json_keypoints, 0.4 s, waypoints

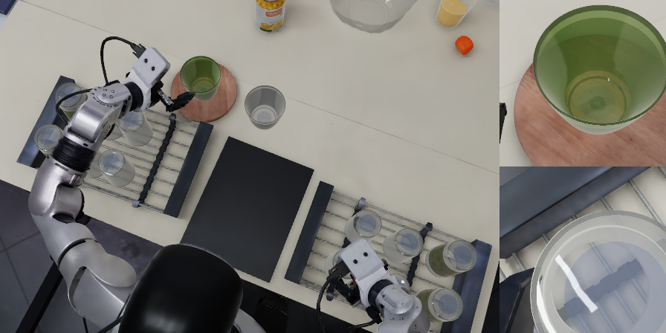R 196 -185 120, 34 52 -79, 84 -54 0, 55. L 407 234 130, 75 -37 -55, -45 -90 0, 81. Camera 41 -69 1020, 27 11 -95, 38 -93 0
{"right": {"points": [155.5, -247.5, 214.0, 165.0, -165.1, 119.6, 227.6, -205.7, 119.9]}, "left": {"points": [316.9, 279.0, 195.5, 384.3, 189.1, 129.6, 429.4, 279.8, 129.8]}}

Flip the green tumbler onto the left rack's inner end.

{"right": {"points": [154.5, -253.6, 189.2, 181.5, -182.3, 94.9, 210.0, -201.0, 95.1]}, "left": {"points": [331.5, 270.8, 150.1, 398.7, 180.4, 84.2, 444.2, 272.4, 84.3]}}
